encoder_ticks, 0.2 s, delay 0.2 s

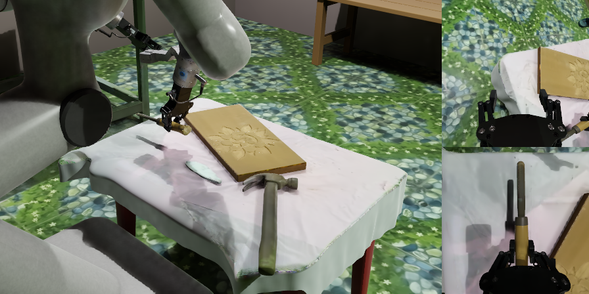R joints 34 -1 -68 -55 -16 36 50, 345 110 66, -2 34 -94, 100 7 0, 21. L joints -4 34 0 -75 -26 40 -35, 484 342 162, 61 -40 -69, -24 -92 31, 69. Camera -418 -835 657, 62 62 -48, 71 -70 1
2438,2036,1270,1427,1869,2453,2614,21,2003,2430,2054,1197,1757,2501,1649,69

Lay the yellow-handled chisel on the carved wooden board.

2439,2107,1292,1388,1877,2436,2620,0,2003,2430,2054,1197,1757,2501,1649,69
